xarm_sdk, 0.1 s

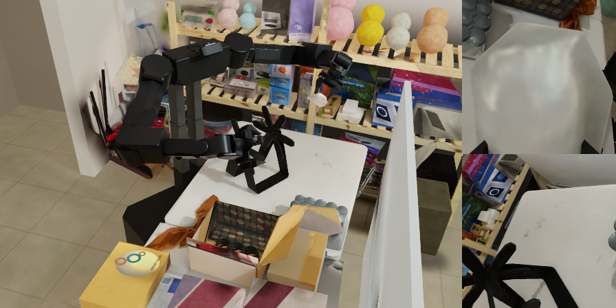R 612 -87 372, 7 92 -39, 64 -34 -69, 99. L 533 298 415, 8 -73 -68, -77 -48 42, 47. Base. Camera 1568 -965 1233, -65 51 -56, 62 79 0
right.set_servo_cartesian([612.0, -87.4, 372.5, -119.3, -37.8, 14.5])
right.set_gripper_position(840)
left.set_servo_cartesian([532.6, 298.0, 414.8, 148.4, -36.6, -37.8])
left.set_gripper_position(400)
base.move(0.0, 0.0, 0.0)

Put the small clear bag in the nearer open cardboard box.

right.set_servo_cartesian([607.2, -56.4, 389.3, -108.8, -41.6, 9.4])
right.set_gripper_position(849)
left.set_servo_cartesian([571.1, 262.4, 436.4, 137.6, -40.1, -31.5])
left.set_gripper_position(306)
